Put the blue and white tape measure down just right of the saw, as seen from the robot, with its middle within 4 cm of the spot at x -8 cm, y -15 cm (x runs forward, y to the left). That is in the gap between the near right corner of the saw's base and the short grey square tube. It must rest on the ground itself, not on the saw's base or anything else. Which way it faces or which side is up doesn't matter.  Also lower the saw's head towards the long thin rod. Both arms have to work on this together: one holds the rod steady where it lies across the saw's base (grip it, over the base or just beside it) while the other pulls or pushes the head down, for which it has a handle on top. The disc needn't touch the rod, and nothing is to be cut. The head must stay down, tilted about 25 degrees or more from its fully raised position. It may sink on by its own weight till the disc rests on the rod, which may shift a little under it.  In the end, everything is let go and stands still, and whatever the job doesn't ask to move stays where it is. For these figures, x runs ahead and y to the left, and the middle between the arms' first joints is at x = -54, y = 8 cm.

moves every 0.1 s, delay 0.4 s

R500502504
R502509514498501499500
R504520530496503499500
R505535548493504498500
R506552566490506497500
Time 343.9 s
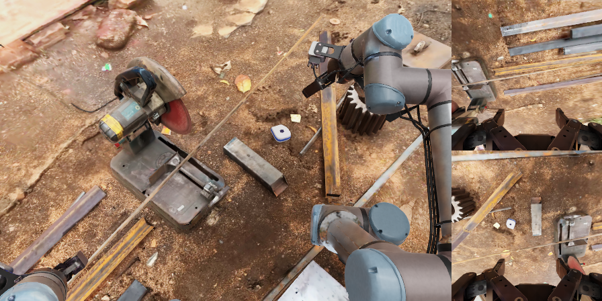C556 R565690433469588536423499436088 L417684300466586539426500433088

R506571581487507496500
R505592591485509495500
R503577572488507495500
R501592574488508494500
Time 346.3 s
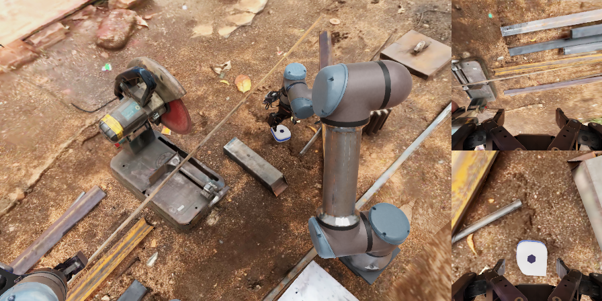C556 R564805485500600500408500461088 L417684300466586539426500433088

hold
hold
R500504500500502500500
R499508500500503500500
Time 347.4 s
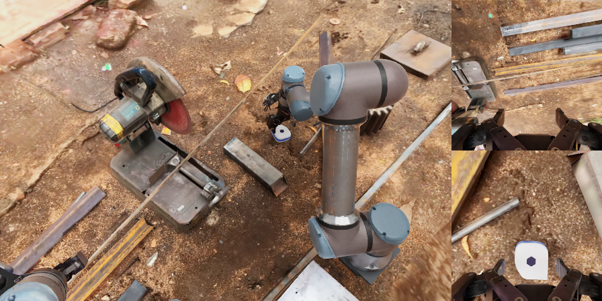C556 R563808485500600500407500464088 L417684300466586539426500433088

R499510499500502500500
R500508499
R500507499
R500507498
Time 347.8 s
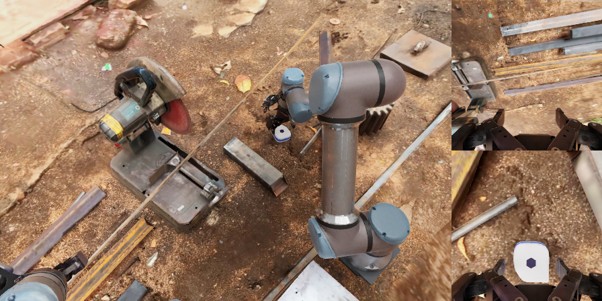C556 R563811486500600500406500465088 L417684300466586539426500433088

R500506498
R500506498
R500505499
R500505499
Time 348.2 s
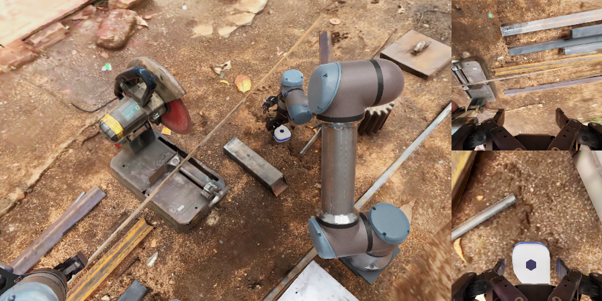C556 R563812486500600500406500466088 L417684300466586539426500433088

R500505499
R500505499
R500505499
R500504499
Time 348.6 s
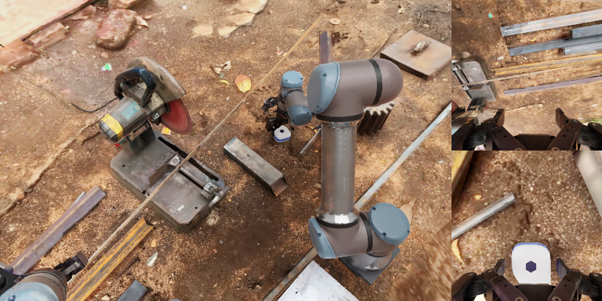C556 R563814486500600500406500467088 L417684300466586539426500433088

R501504499
R501504499
R501504499
R501504499
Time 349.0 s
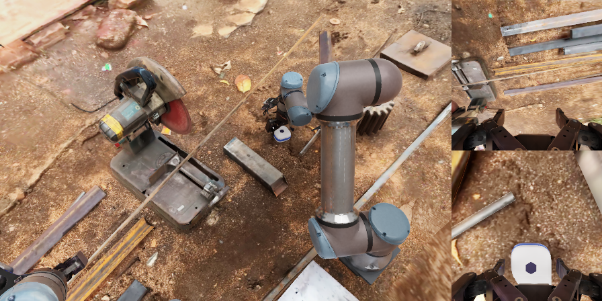C556 R563815486500600500406500467088 L417684300466586539426500433088

R500504499
R500503499
R500502499
R501501499500500500460
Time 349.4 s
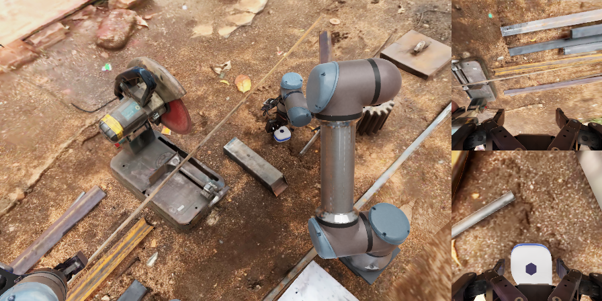C556 R563816486500600500406500467088 L417684300466586539426500433088

R501500499500500500460
R501500499500500500460
hold
R500500499500500500460
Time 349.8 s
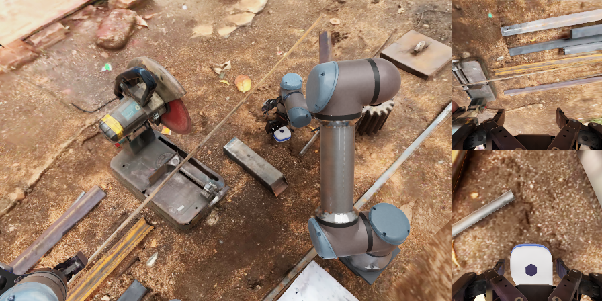C556 R563817486500600500406500467088 L417684300466586539426500433088

R500499500500500500460
R500499500500500500460
R500489500500500500460
R500479500
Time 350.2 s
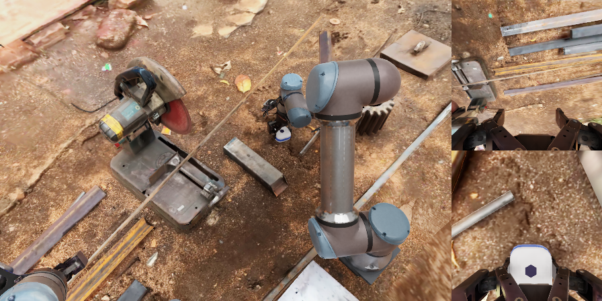C556 R563817485500600500406500467066 L417684300466586539426500433088

R497460495
R494444491
R492441488
R490442486
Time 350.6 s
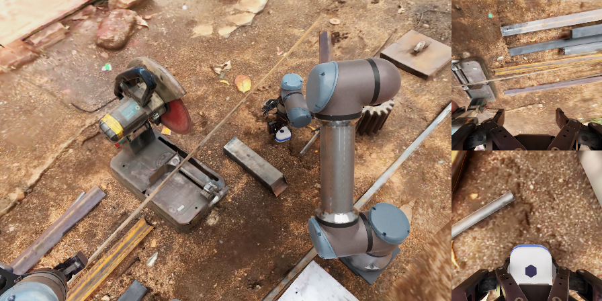C556 R563816485500600500406500467066 L417684300466586539426500433088

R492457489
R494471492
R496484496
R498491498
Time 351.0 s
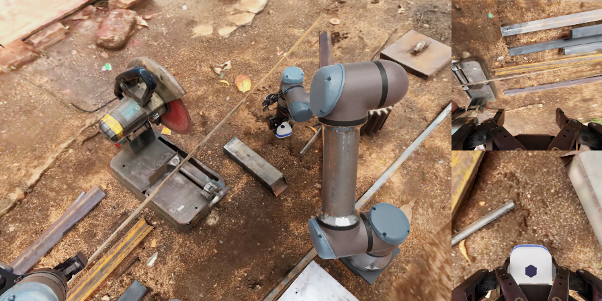C556 R562807484500600500406500467066 L417684300466586539426500433088

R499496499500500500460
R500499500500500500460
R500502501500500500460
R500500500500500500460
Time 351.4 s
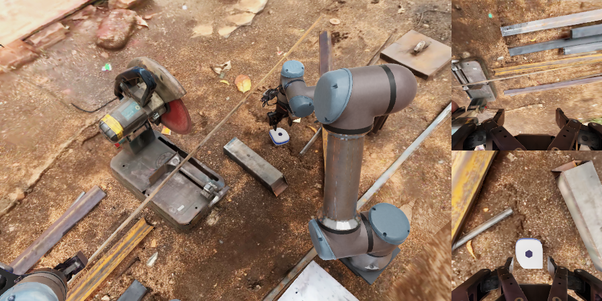C556 R560797481500600500406500467060 L417684300466586539426500433088

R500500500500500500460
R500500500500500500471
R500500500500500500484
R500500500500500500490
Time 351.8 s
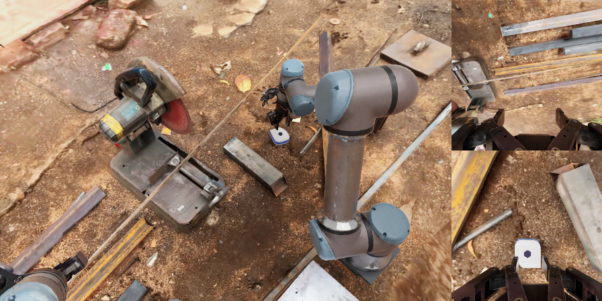C556 R560796481500600500406500467037 L417684300466586539426500433088

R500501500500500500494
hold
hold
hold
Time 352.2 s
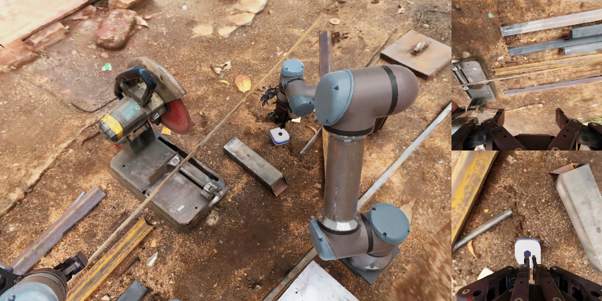C556 R560796481500600500406500467004 L417684300466586539426500433088

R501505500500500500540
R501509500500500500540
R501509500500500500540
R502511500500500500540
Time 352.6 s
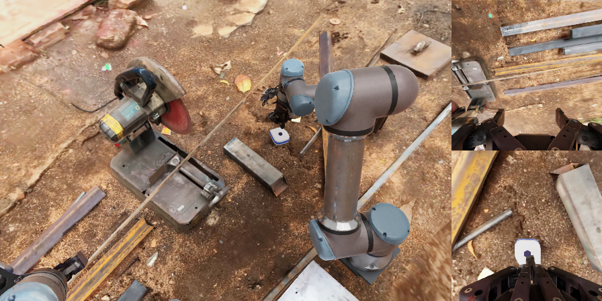C556 R560796481500600500406500467001 L417684300466586539426500433088

R502511500500500500540
R502511500500500500540
R502511500500500500540
R502510500500500500540
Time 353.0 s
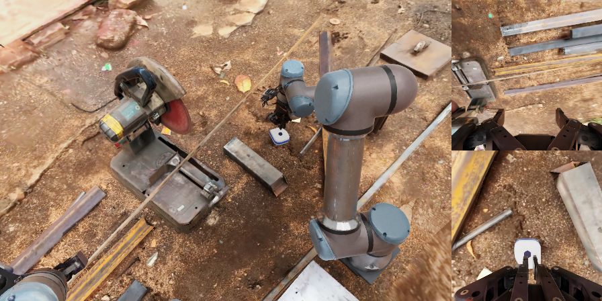C556 R560797481500600500406500467017 L417684300466586539426500433088

R502509500500500500540
R502509500499500500530
R502509500499500500516
R502508500499500500508
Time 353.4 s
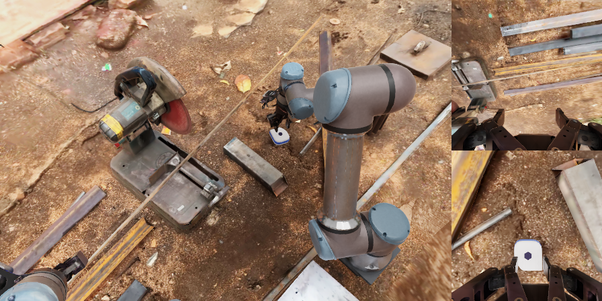C556 R560799481500600500406500467052 L417684300466586539426500433088

R501507500
R501506501
R501506501
R501506501
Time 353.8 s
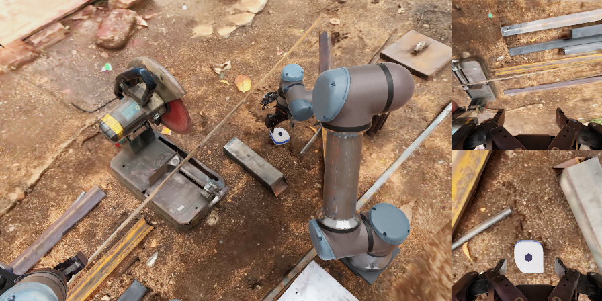C556 R561802481500600500406500467086 L417684300466586539426500433088

R501505501
R501505500
R501504500
R501504500
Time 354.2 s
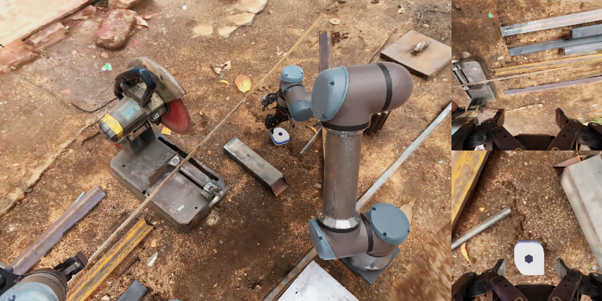C556 R561803481500600500406500467088 L417684300466586539426500433088

R502505500
R502505500
R502505500
R501505500
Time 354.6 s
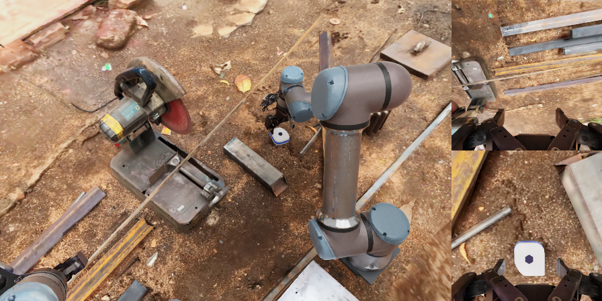C556 R561804481500600500406500467088 L417684300466586539426500433088

R501505500
R501504500
R501503500
R501502500
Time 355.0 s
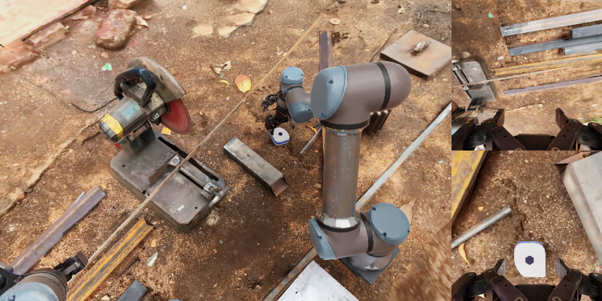C556 R561805481500600500406500467088 L417684300466586539426500433088

hold
hold
hold
hold
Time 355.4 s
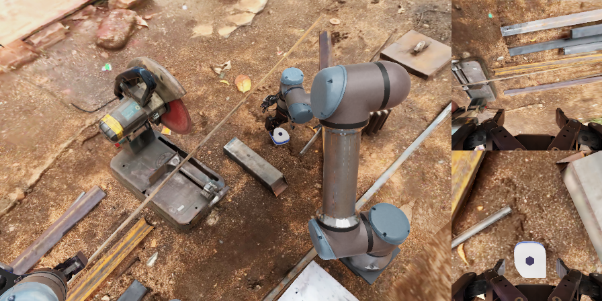C556 R561806481500600500406500467088 L417684300466586539426500433088

hold
R500504500
R499508501
R499511501
R499511501
R499511501
R499510501
R499510501
R499510501
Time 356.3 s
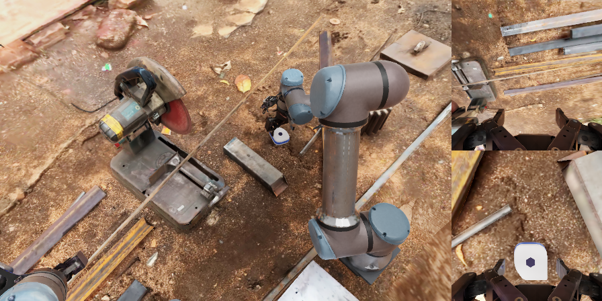C556 R561808481500600500406500467088 L417684300466586539426500433088

R499509501
R499509501
R499507501
R499506500
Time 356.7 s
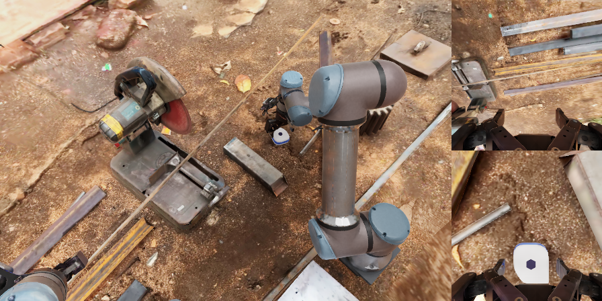C556 R561810481500600500406500467088 L417684300466586539426500433088

R499505500
R499505500
R499505500
R499505500
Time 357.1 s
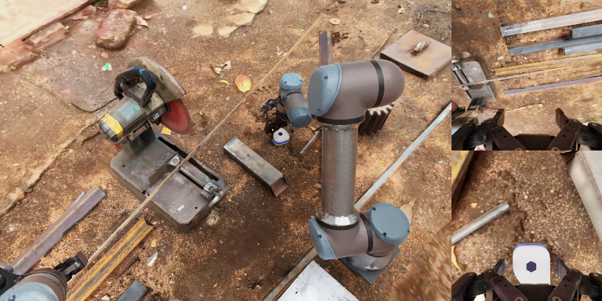C556 R561813481500600499406500467088 L417684300466586539426500433088

R499505500
R499504500
R499504500
R499504500
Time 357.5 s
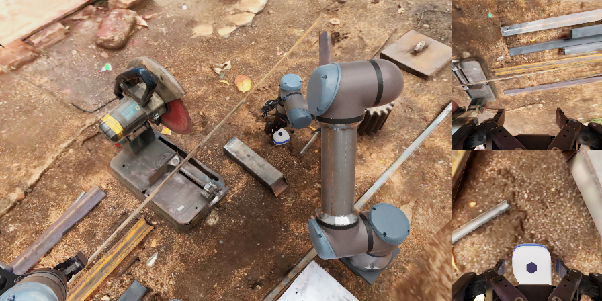C556 R561814481500600500406500467088 L417684300466586539426500433088

R499503500
R499503500
R499503500
R499504500
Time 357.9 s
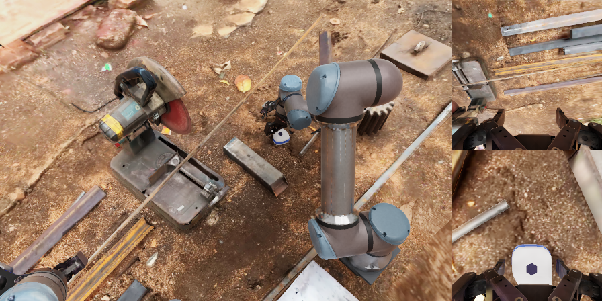C556 R561815481500600500406500467088 L417684300466586539426500433088

R499504500
R499503500
R499502500
hold
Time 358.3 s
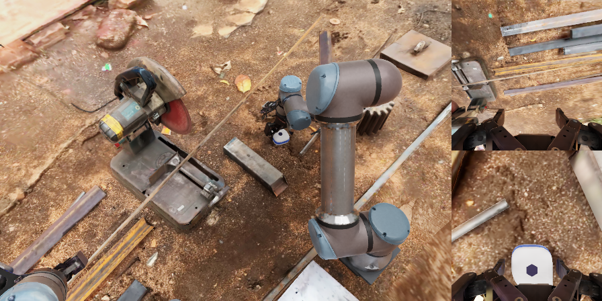C556 R561816481500600500406500467088 L417684300466586539426500433088

R499500500501500500460
R500500500501500500460
R500500500501500500460
hold
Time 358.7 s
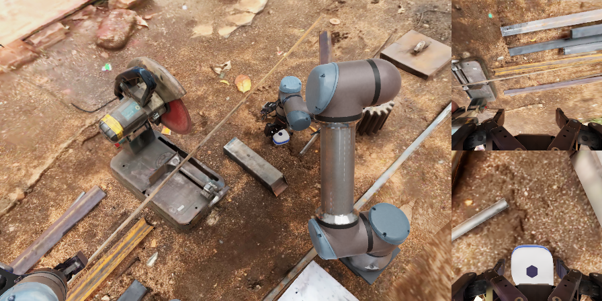C556 R561817481500600500406500467088 L417684300466586539426500433088

R500500500500500500460
R500500500500500500460
R500499500500500500460
R500490500500500500460
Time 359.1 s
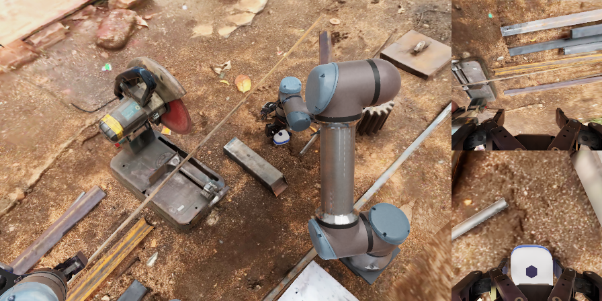C556 R561817481500600500406500467072 L417684300466586539426500433088

R500480499
R497460495
R494444491
R492440488
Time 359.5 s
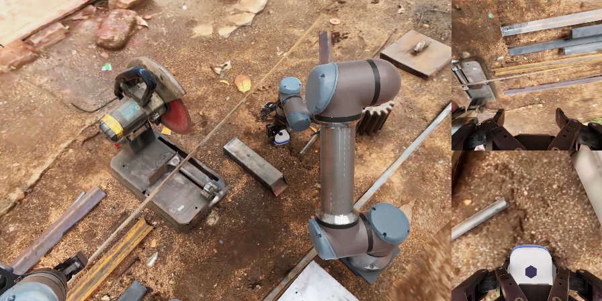C556 R561817481500600500406500467066 L417684300466586539426500433088

R491442486
R493457489
R495472492
R497484495
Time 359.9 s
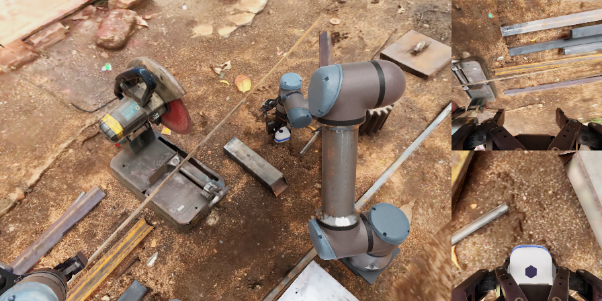C556 R560809480500600500406500467066 L417684300466586539426500433088

R499491498
R499495499
R500497500
R500498500
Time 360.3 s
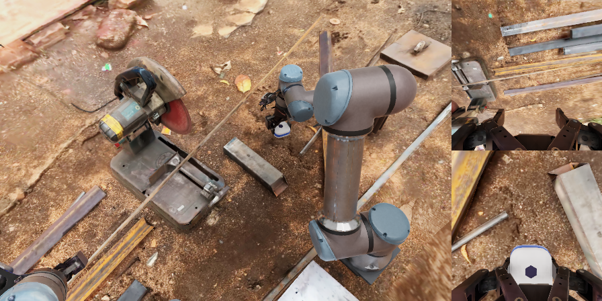C556 R559799478500600500406500467066 L417684300466586539426500433088

hold
hold
hold
hold
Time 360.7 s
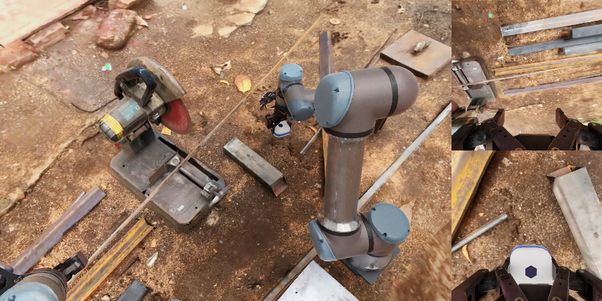C556 R558797477500600500406500467066 L417684300466586539426500433088

R499500500
R495500496500503500490
R489500491500506500490
R482500484500510500490
R475501476500514500490
R469501469500518500490
R463501462500522500490
R459501455500525500490
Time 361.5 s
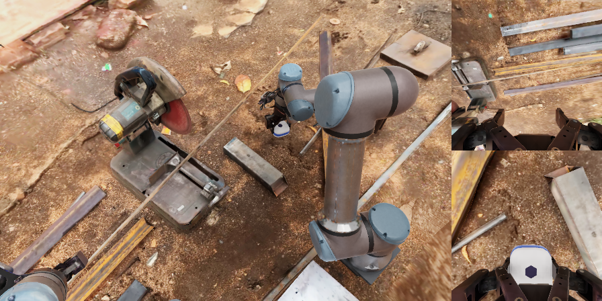C556 R557797476500600500405500469066 L417684300466586539426500433088

R456501449500528500490
R455502444500530500490
R455502440500531500490
R456502437500532500490
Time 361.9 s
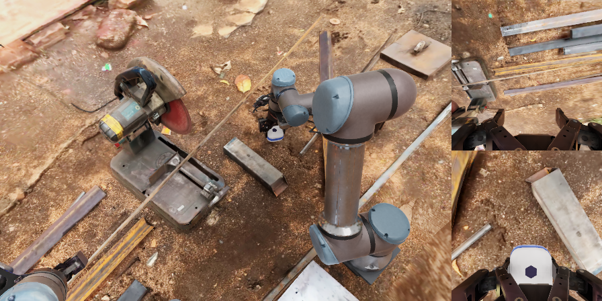C556 R550797470500600500402500482066 L417684300466586539426500433088

R459502435500532500490
R461502435499532500490
R465502435499532500490
R468502436499531500490
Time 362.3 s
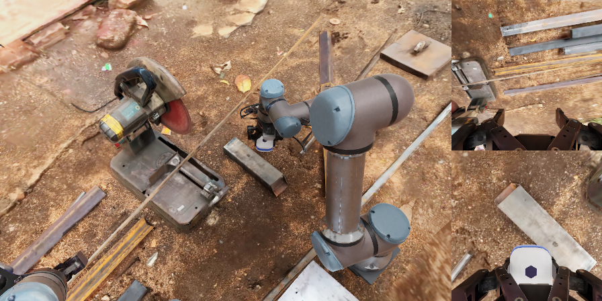C556 R541797459500600501400500503066 L417684300466586539426500433088

R472501439500529500490
R476501443500527500490
R480501449500524500490
R485501456500520500490
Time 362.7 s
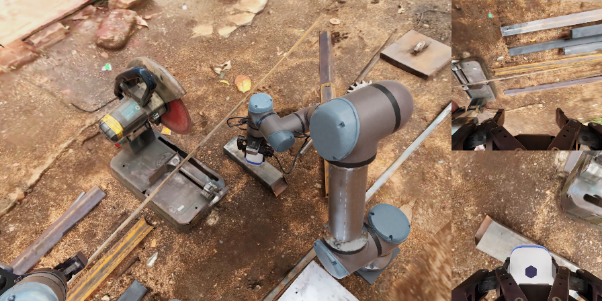C556 R530797442500600500405500533066 L417684300466586539426500433088

R489501465500516500490
R492501474500512500490
R495501483500508500490
R497501490500505500490
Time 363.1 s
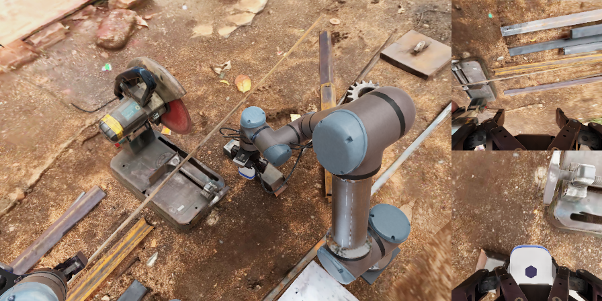C556 R524797428500600500415500553066 L417684300466586539426500433088

R499501494
R500501497
R500501498
hold
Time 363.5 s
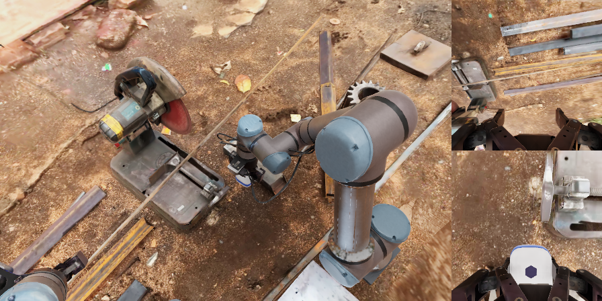C556 R521798421500600500422500562066 L417684300466586539426500433088

hold
hold
hold
R500506501
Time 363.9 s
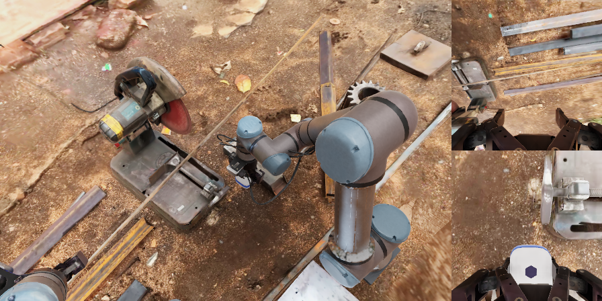C556 R521798420500600500423500564066 L417684300466586539426500433088

R500512501
R500515501
R500519501
R500521501
R500521501
R500517500499499500490
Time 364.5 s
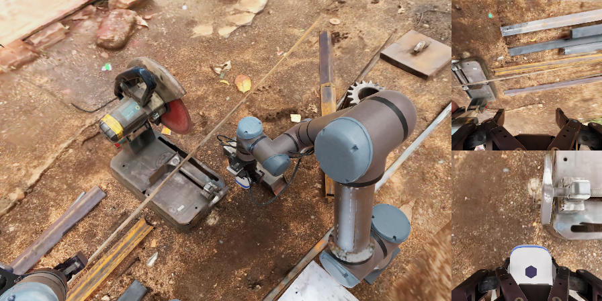C556 R521799420500600500423500564066 L417684300466586539426500433088

R500516500
R500515500
R500515500
R500515501
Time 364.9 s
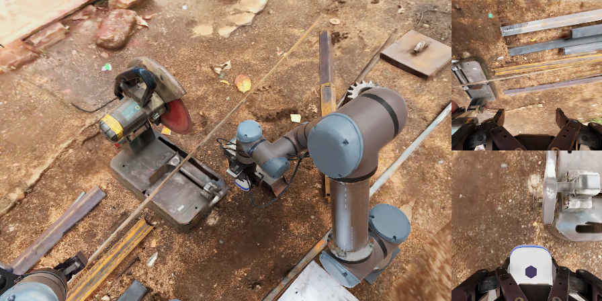C556 R521803421500600500423500564066 L417684300466586539426500433088

R500514501
R500513501
R500512500
R500511500
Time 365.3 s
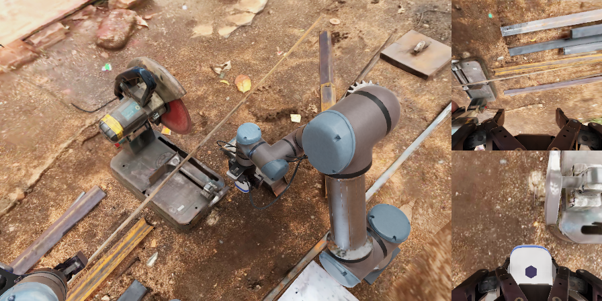C556 R521806420500600500423500563066 L417684300466586539426500433088

R500510500
R500509500
R500509500
R500508500
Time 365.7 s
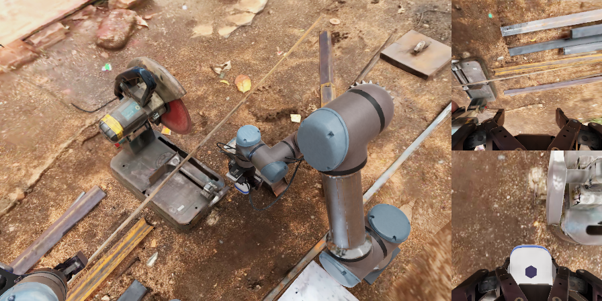C556 R521810421500600500423500563066 L417684300466586539426500433088

R500508500
R501507500
R501505500
R501505500
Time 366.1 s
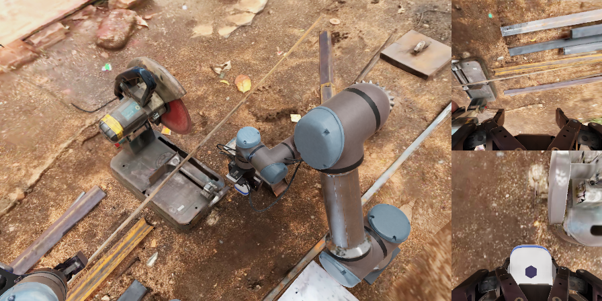C556 R521812421500600500423500563066 L417684300466586539426500433088

R500504500
R500505500
R500505500
R500505500
